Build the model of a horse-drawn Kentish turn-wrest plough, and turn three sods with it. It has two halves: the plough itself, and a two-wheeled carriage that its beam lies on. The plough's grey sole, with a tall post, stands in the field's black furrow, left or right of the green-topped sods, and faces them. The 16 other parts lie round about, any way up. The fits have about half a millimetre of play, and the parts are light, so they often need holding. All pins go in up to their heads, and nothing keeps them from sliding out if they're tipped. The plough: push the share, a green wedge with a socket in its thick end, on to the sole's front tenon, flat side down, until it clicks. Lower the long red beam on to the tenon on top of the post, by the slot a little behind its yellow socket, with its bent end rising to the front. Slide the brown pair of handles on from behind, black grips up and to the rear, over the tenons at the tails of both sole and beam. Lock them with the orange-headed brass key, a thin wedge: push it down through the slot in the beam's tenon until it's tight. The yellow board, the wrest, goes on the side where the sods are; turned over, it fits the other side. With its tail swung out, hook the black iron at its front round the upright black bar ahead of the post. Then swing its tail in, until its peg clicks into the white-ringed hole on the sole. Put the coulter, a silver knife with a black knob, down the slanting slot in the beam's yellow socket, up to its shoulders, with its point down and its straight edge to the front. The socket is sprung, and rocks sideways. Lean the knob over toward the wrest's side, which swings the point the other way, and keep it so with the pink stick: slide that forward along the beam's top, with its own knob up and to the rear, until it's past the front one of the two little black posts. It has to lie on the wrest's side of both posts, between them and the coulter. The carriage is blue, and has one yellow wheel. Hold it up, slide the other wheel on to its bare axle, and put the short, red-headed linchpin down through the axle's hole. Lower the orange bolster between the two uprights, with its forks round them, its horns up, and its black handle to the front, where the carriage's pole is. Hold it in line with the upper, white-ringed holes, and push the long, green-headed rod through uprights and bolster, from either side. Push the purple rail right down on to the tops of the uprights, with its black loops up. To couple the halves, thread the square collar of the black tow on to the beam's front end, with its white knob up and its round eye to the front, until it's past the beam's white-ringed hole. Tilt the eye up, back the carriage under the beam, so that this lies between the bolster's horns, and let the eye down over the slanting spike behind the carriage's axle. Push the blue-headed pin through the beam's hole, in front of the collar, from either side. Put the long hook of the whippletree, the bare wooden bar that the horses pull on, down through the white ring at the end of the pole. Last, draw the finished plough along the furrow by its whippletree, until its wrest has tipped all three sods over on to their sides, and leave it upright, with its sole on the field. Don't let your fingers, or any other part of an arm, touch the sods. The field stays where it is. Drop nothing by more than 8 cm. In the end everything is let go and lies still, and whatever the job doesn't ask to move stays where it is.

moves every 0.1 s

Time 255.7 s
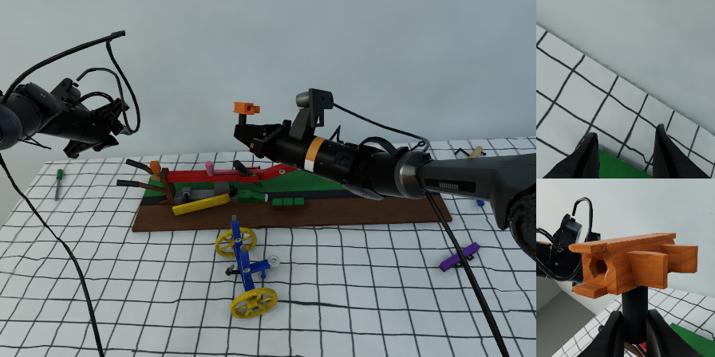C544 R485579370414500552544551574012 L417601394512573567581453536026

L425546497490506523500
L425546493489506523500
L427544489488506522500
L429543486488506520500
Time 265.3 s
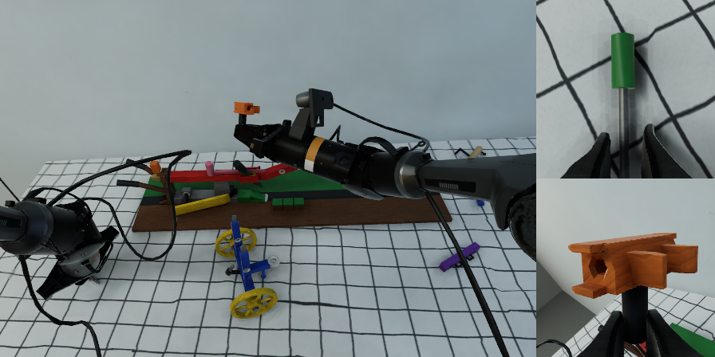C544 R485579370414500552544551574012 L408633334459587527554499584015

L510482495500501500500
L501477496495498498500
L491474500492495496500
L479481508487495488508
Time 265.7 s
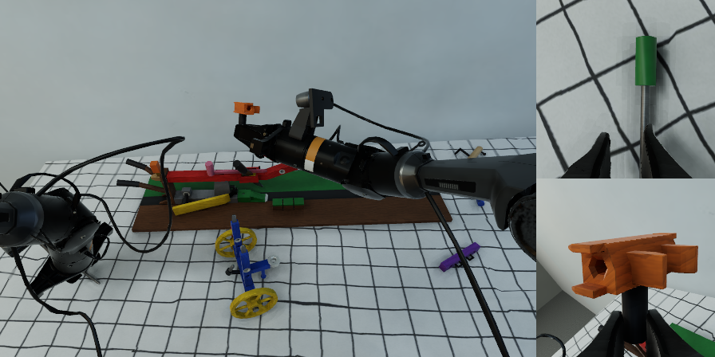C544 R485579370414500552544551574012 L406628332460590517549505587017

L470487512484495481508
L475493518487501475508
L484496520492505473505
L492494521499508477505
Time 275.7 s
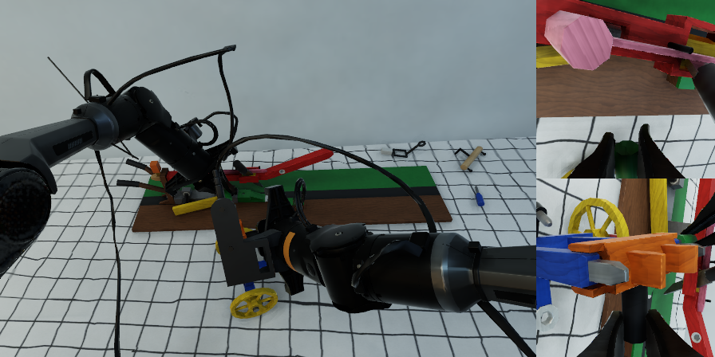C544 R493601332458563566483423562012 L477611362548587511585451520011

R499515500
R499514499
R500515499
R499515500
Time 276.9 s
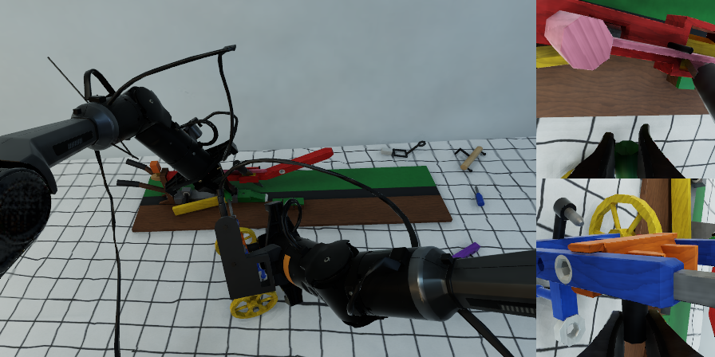C544 R493609331458563565483424562012 L477611362548587511585451520011

R499508499
R499507499
R499507499
R499507499
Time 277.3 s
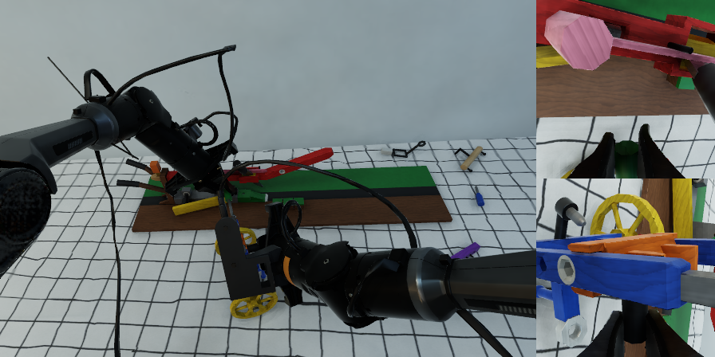C544 R493610331458563565483424562012 L477611362548587511585451520011

R499506499
R500505499
R500503499
hold
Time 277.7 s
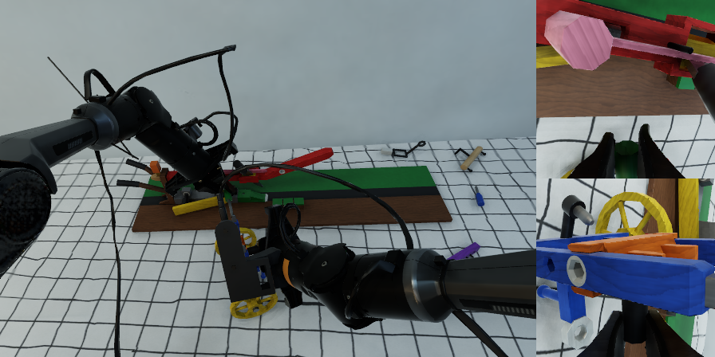C544 R493611331458563565482424563012 L477611362548587511585451520011

hold
hold
hold
L495500499500499499490
L490501497501497499490
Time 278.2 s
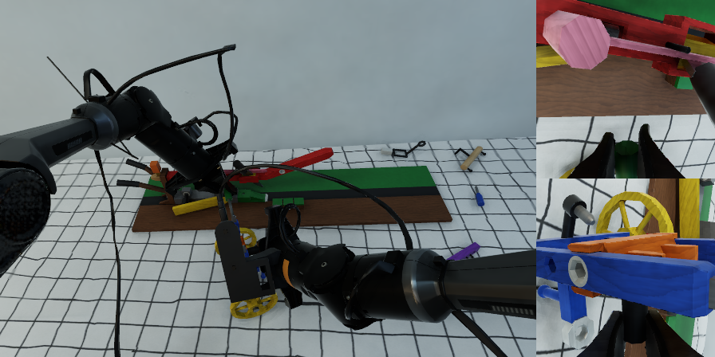C544 R493611331458563565482424562012 L477611362548587512584450521011

L486502495501495499490
L483503494501495499490
L486503496501497500490
L491503498
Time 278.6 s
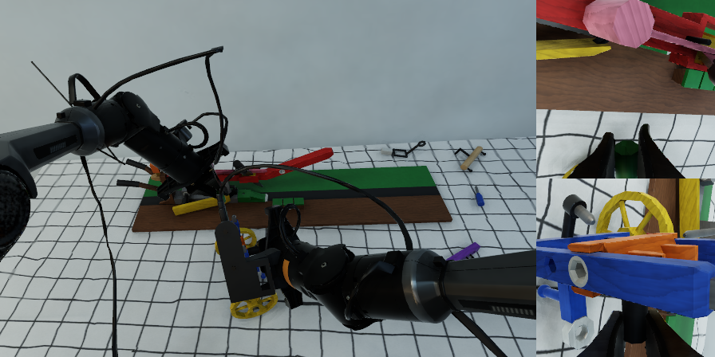C544 R493611331458563565482424562012 L474610360548586515583449523011

L495503499
L496504498
L496504498
L496504498
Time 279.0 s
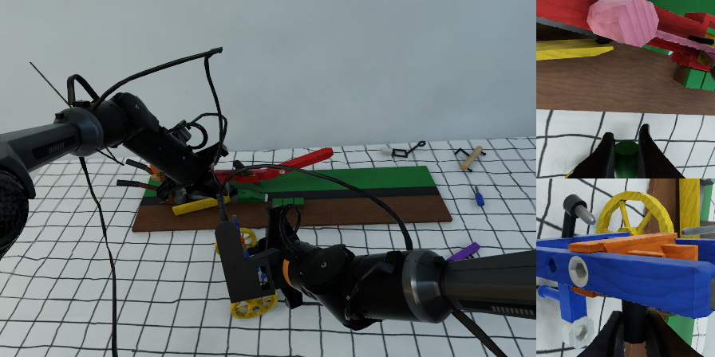C544 R493611331458563565482424562012 L473611360548586515583449523011

L497503499
L498502499
hold
hold
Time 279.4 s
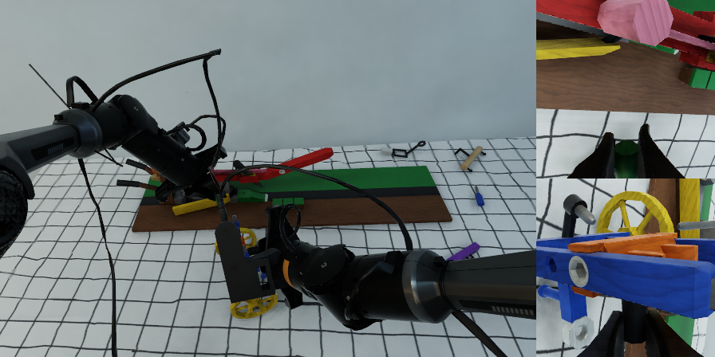C544 R493611331458563565482424562012 L473611360548586515583450524011

hold
hold
R500499501 L507499502501499498490
L513498503501499496490
L512498503501499497490
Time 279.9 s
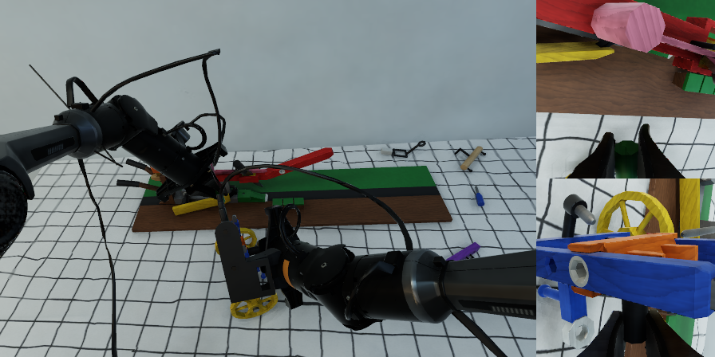C544 R493611331459563565482424562012 L474611361550585517581447525011

L508499501
L506501499
L505501499
L505501499
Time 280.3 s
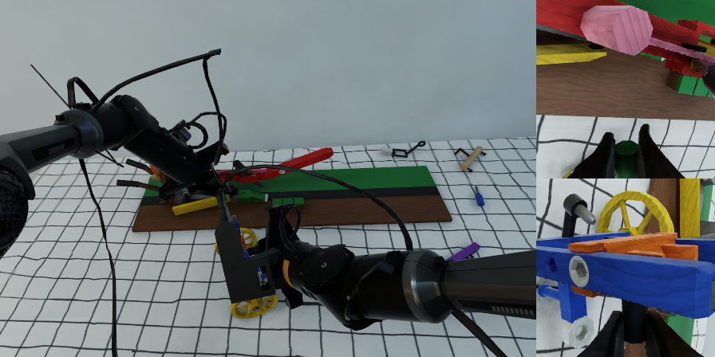C544 R493611331459563565481424562012 L474610361550585518581447525011

L504502499
L503501499
L502501500
hold
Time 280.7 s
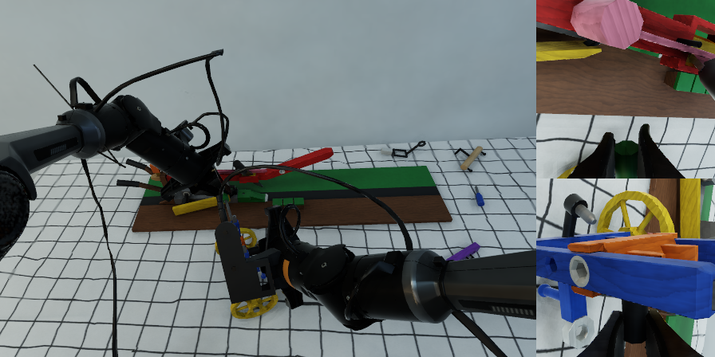C544 R493611331459563565481424562012 L475610361550585517581447524011

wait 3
R500499500 L501501500
R500498501 L501502500499501500490
L501502500
hold
L501501498
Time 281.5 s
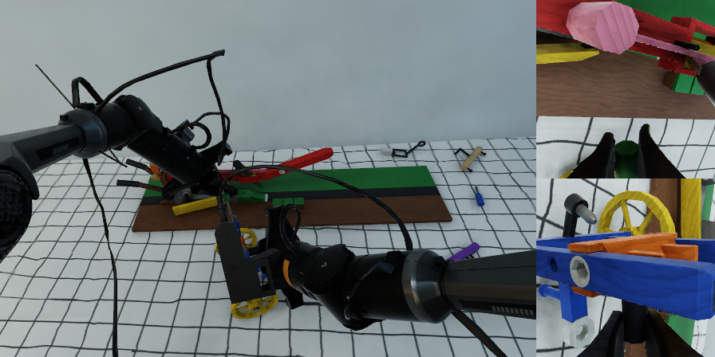C544 R493611331459564565481424562012 L476611361550585517581447524011

L500501498
L500501498
hold
L500501497
L500501495
L500501495
L500500496
L500499497
L500498498
L500498498
L500498498
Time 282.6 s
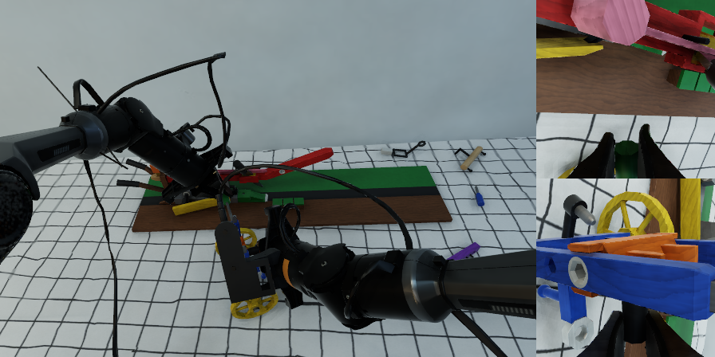C544 R493611331458564565481424562012 L476612360550585516581447524011

L500498498
L500497499
L500497500
hold
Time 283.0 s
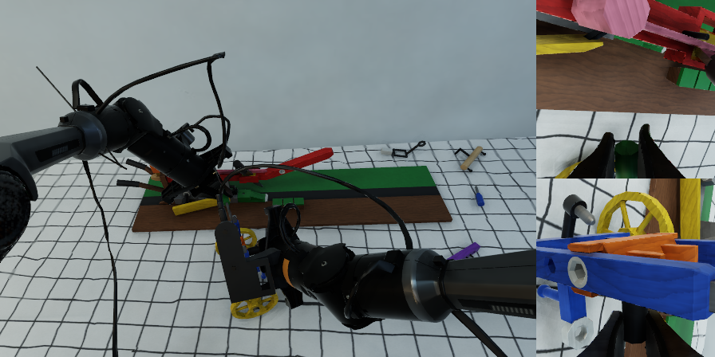C544 R493611331458564565481424562012 L476611360550585516581447524011

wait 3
L501499499500500499490
L501499498
L502500496
L502500495
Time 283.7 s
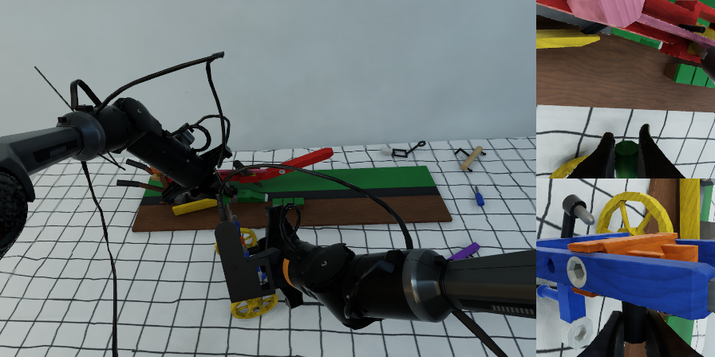C544 R493611331458564565481424562012 L476611359551584516581446525011

L502501495
L502501496
L501500498
hold
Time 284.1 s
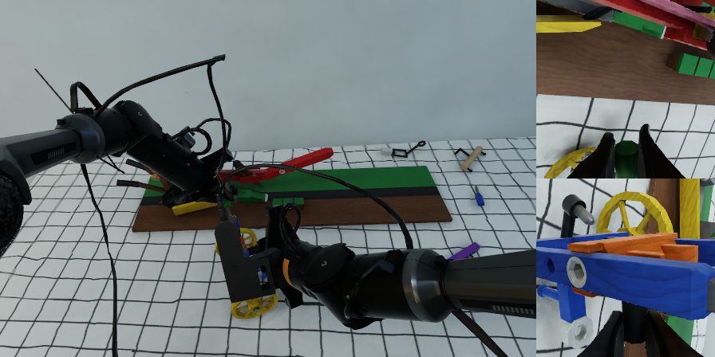C544 R493611331458564565481424562012 L477611357551585515581447524011

hold
L500499502
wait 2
L501500499
L502501496
L502501494
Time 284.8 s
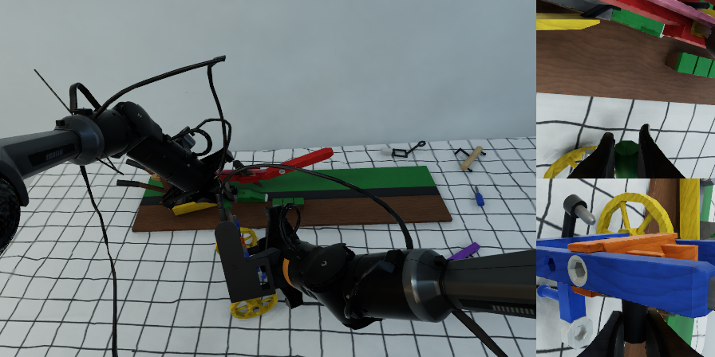C544 R493611331458564565481424562012 L477611357551584516581446524011

L503501493
L503501493
L502501494
L502501494
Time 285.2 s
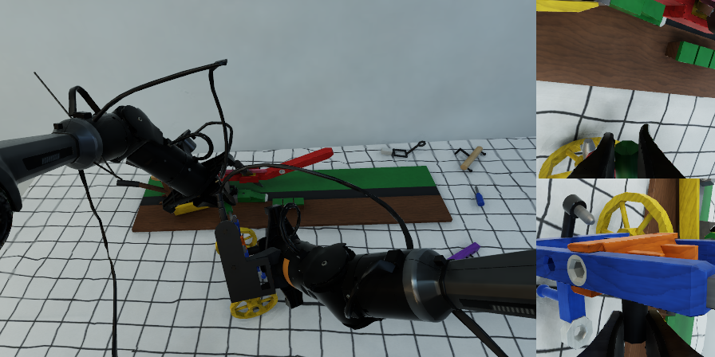C544 R493611331458564565481424562012 L478611354551584516581446524011

L503501493
L502501494
L502501493
L503502493
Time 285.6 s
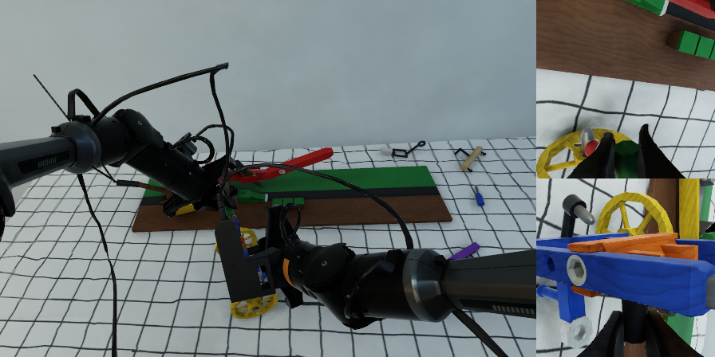C544 R493611331458564565481424562012 L478611352551584516581446524011

L502502494
L502501494
L503502493
L502502494
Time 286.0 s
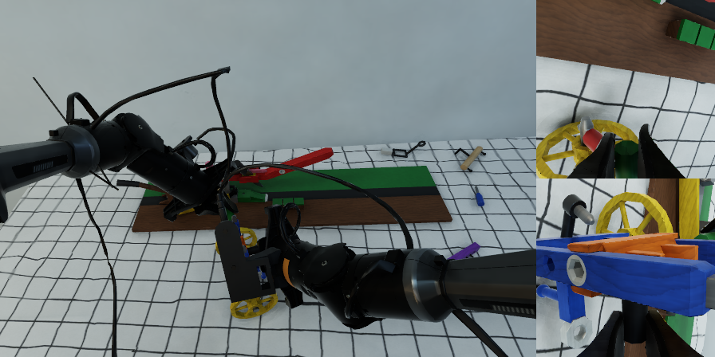C544 R493611331458564565481424562012 L479611350551584516581446524011

L502502494
L503502492
L503502493
L503502492
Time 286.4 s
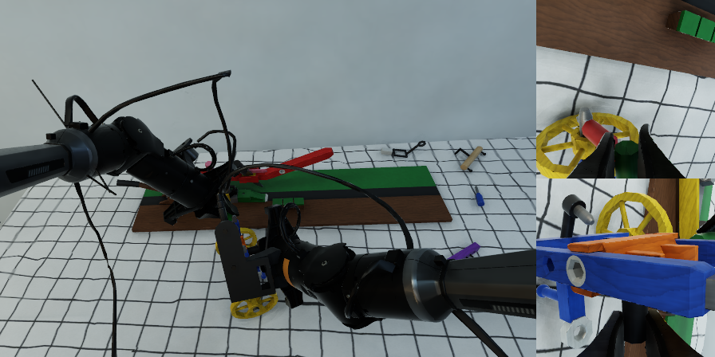C544 R493611331458564565481424562012 L479611348551584517581446524011

L503502492
L504503492
L505503489
L506503487
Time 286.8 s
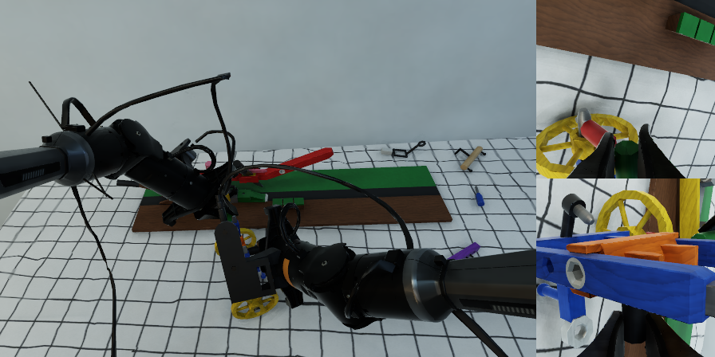C544 R493611331458564565481424562012 L479610348551584520581446524011

L506504487
L500500500500500500490
L500500500
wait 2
R500500500500501500514
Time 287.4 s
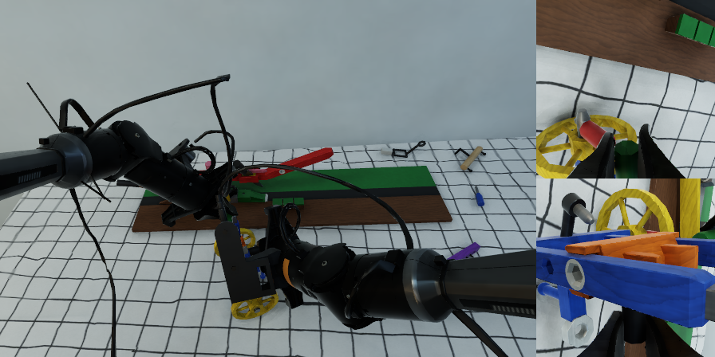C544 R493611331458564565481424562013 L479610348550584521581446524011

hold
hold
R500500500500500499490
R500501499500499499490
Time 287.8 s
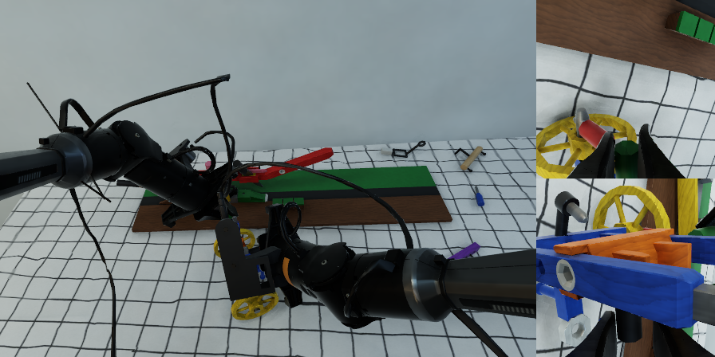C544 R493611332459564565483424563017 L479610347550584520581446524011

R500501499501499499494
hold
hold
hold
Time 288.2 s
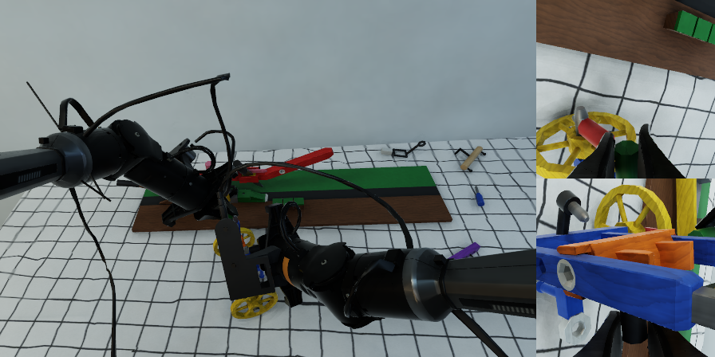C544 R493611332459563566483424562014 L479610347551584520581446524011

hold
hold
R501502499
hold
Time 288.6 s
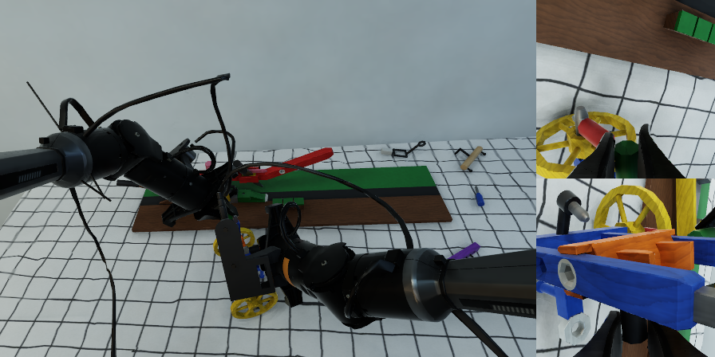C544 R493611332459563566483424562014 L479610347551584520581446524011

hold
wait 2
L501501497
L502501495
L502501494
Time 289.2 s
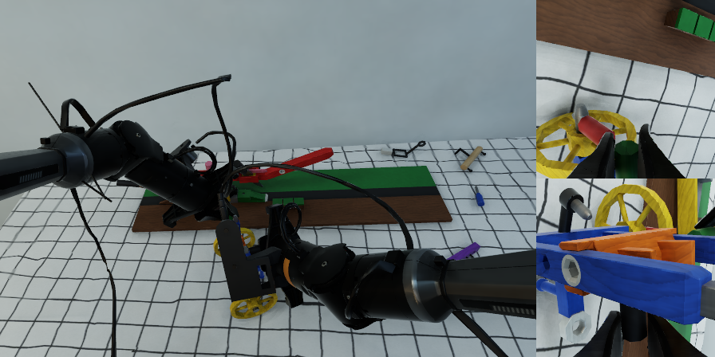C544 R493611332459563566482424562014 L480610347551584519581446524011

L503501491
L503500490
L502499492
L501498493
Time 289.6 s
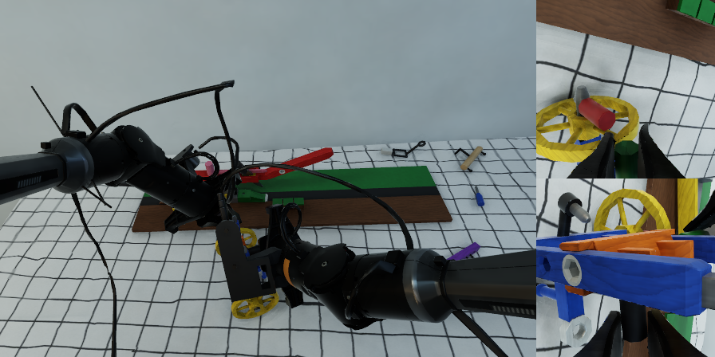C544 R493611332459563566482424562014 L481611344551584518581446524011

L501499492
L502499492
L502500491
L503500490
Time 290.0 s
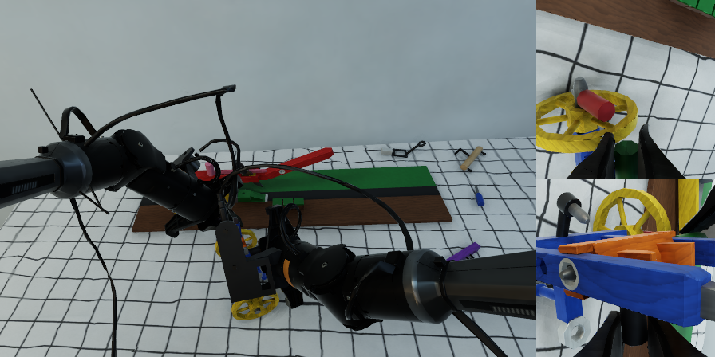C544 R493611332459563566482424562014 L482611342551584518581446524011

L502500492
L500499495
L499499498
hold
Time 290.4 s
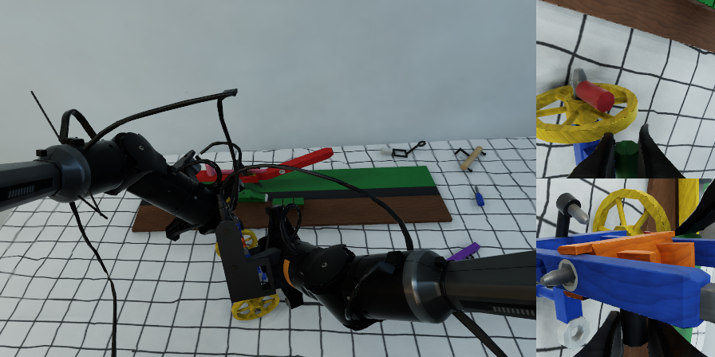C544 R493611332459563566482424562014 L482611340551584518581446524011

hold
hold
hold
hold
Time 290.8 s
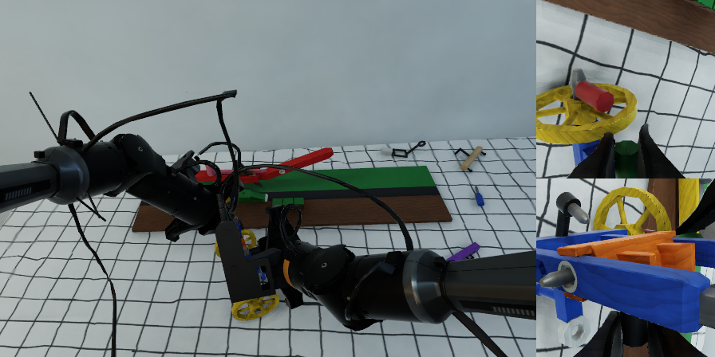C544 R493611331459563566482424562014 L482611340551584519580446524011

hold
hold
hold
R499499500500500500512 L500500499501500500514
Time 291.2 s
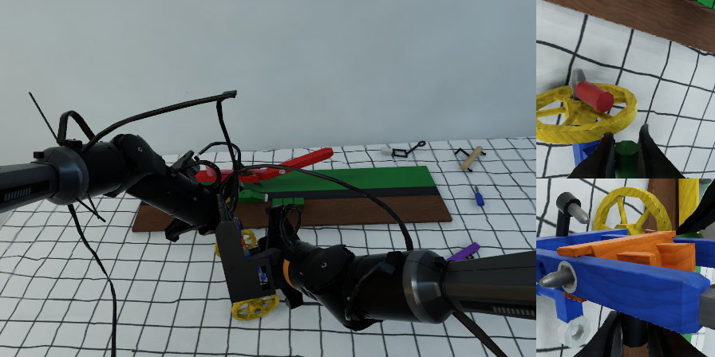C544 R493611331459563566482424562017 L482611340551584520580446524012

R500500500500500500512 L500500499501500500512
R500500501500500500507 L500500500501500500508
R500500501 L500499502
hold
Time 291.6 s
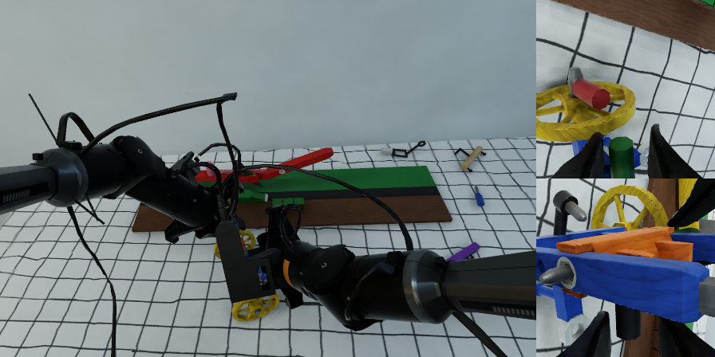C544 R493611331459563566482424562026 L482611340551584520581446524022

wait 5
R509491492
R519482484500501500500
R530463496501509504500 L493490498
R537448513502517508500 L486480495
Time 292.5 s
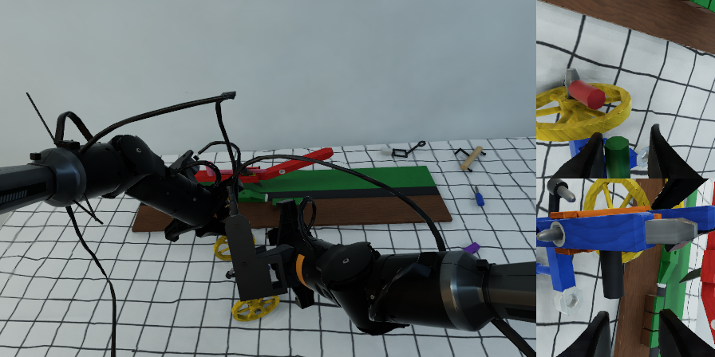C544 R498603330460562568486423562026 L482609340551583522580445523022

R542441527502523511500 L493465498506503502500
R546437535502526513500 L501455503513507504500
R549435532500526515500 L525463516520515508500
R551435526499526516500 L546475525525522512500
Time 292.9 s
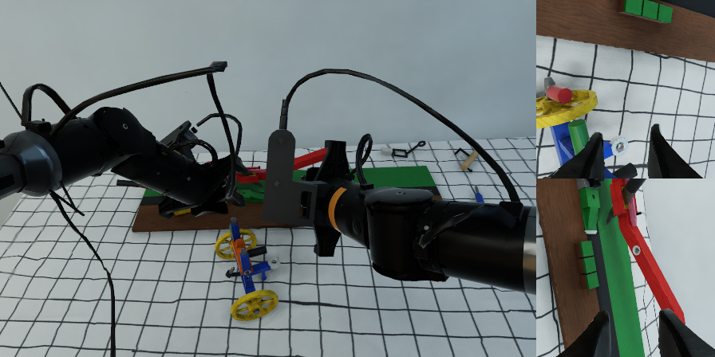C544 R512583340473556579516422561026 L485596342551581529584446505022

R554435517496524517500 L563493528526525514500
R555436509495523518500 L570507528525525514500
R554437496493519520500 L574514521523525513500
R552438486492515522500 L576515515523524511500
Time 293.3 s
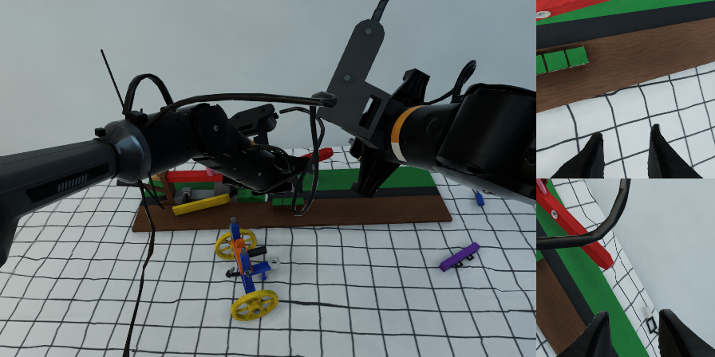C544 R530562344483556581547433557026 L509597349550579536586461467022

R554453472492514529500 L578512506522523509506
R557468461493514535500 L579511501522523507506
R555494455495516539500 L579509493522523505500
R551514454497517539500 L578509487522522504500
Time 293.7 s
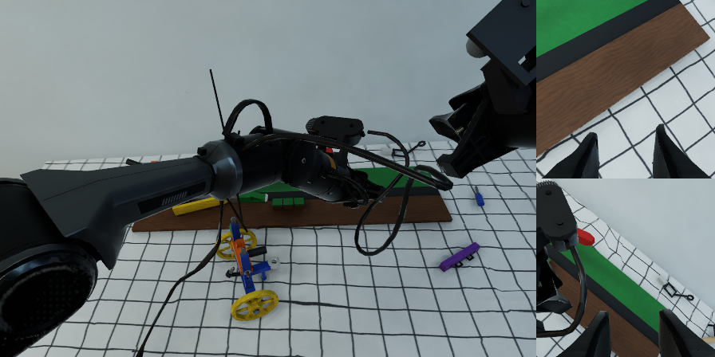C544 R550552331477554581578461549026 L536600348556573540574477437027

R540523461499517536500 L575513479520521503500
R532523468502516533500 L573517475519521503500
R523517478503513526500 L563532474514519504500
R517513484504511520500 L554544474511516505500
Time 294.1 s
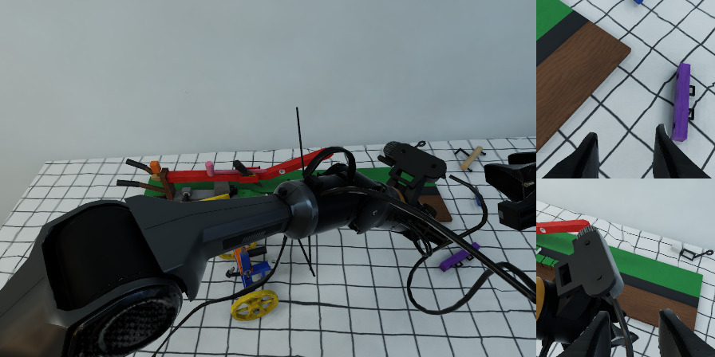C544 R562560320475547585594490533026 L559608338563568538557492418027

R509505492503506512500 L538549478507512506500
R505501497503504507500 L527548482505510506500
R501498500503501503500 L518536488502507504500
R501498501 L513526493502505503500
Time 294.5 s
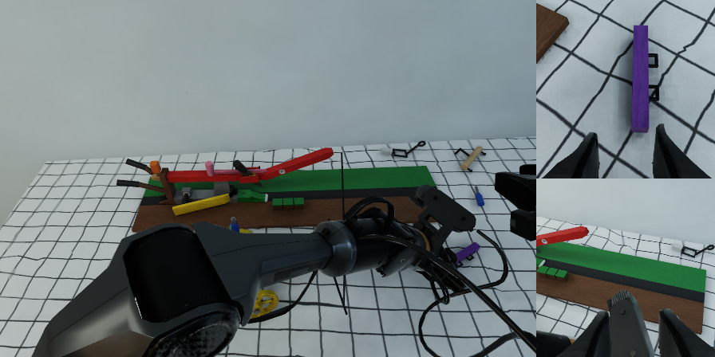C544 R563561318475543587596497529026 L567622332562571534548499413027

R501498501 L509514497502503501500
L506506499
L504502501
L503502502
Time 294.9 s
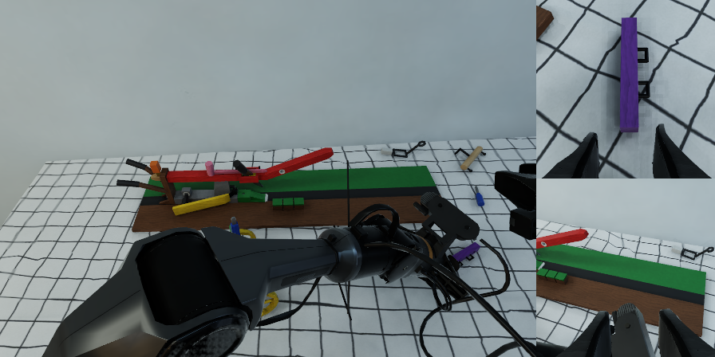C544 R563561319475542587596497529026 L568625330562571533546500411027

L503502502
L503502502
L502502501
L501502501
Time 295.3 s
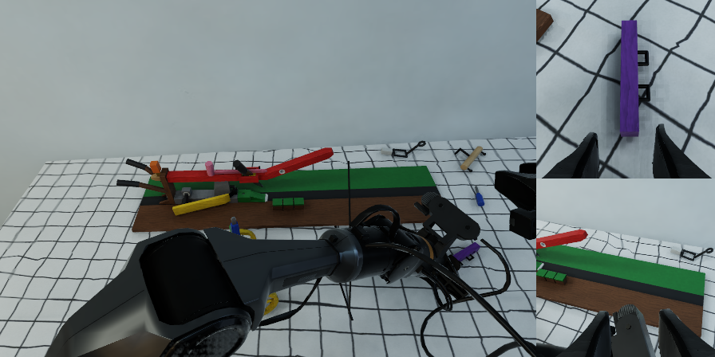C544 R564561319475542587596497529026 L569625331563571533546500411027

hold
hold
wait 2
L506506503499500501500
L512512505
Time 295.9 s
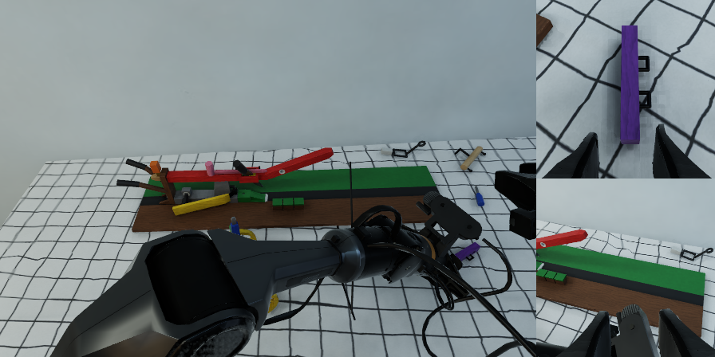C544 R564561319475542587596497529026 L571626332563570533546501411027

L514517506
L512520505499500503500
L506515503499500503500
L502508500
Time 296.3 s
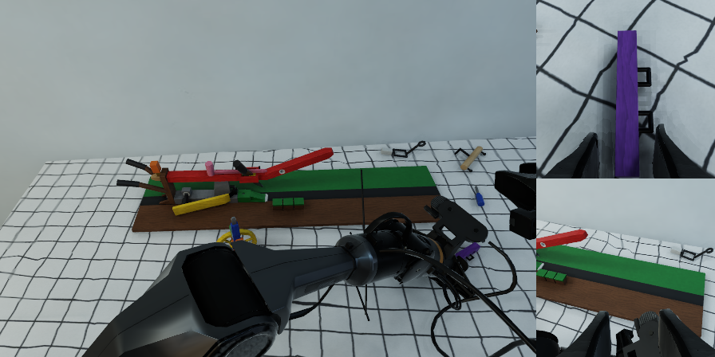C544 R564561319475542587596497529026 L575631334563571533546501411027

L499503499
L498501499
L498502499
L498502499
